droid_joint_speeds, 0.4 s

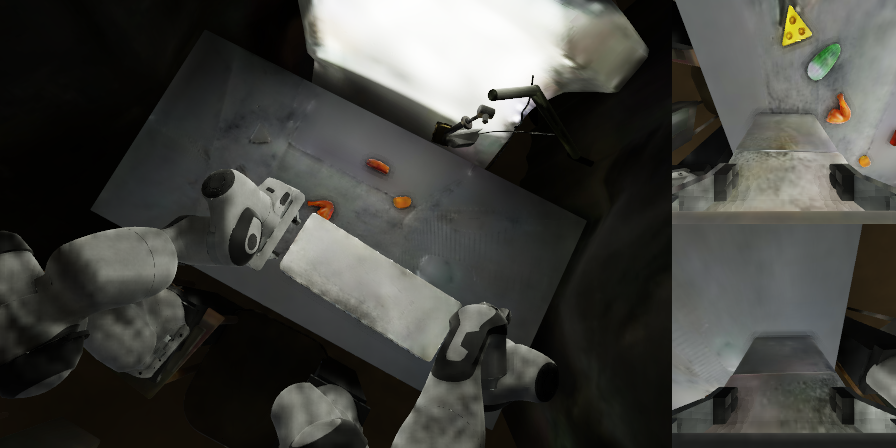R joints -23 -9 -13 -158 26 132 84, 298 -406 169, 2 43 -90, -100 8 1, 78. L joints -12 -9 -20 -161 -60 152 -21, 318 38 169, -2 -42 -91, 100 -5 0, 78. Camera 212 -154 1340, 16 9 -98, 48 -88 0

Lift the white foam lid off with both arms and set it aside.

[0.03, -0.03, 0.03, -0.04, 0.03, 0.02, 0.03, 0.00, -0.03, 0.03, -0.04, 0.03, -0.01, 0.03, -0.05, 0.01]
